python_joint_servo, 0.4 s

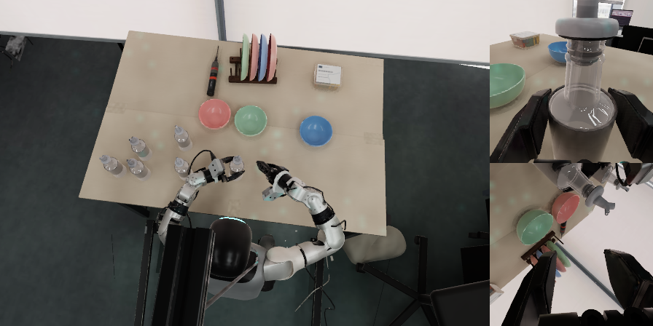R joints -59 -66 21 -16 -27 -33 42, 317 -57 226, 56 66 -50, -16 68 72, 44. L joints -29 34 -11 -7 -32 19 -37, 333 32 123, 50 -86 -11, -86 -51 5, 53. Camera -32 -43 1367, 29 4 -96, 15 -99 0
right.servo_j([-1.022, -1.160, 0.369, -0.278, -0.471, -0.584, 0.737])
right.gripper.move(0.044)
left.servo_j([-0.499, 0.599, -0.189, -0.115, -0.560, 0.332, -0.642])
left.gripper.move(0.053)

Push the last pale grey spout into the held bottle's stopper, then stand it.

left.servo_j([-0.470, 0.505, -0.193, 0.032, -0.495, 0.112, -0.652])
left.gripper.move(0.042)
